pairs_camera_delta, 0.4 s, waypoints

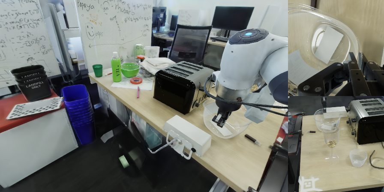R 303 106 545, 20 71 68, -73 57 -38, 11. Camera 468, 3 -84 -54

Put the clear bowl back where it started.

position x=-5 y=+1 z=+5 rotation rx=+0.0 ry=+0.4 rz=+0.4 grip=-11
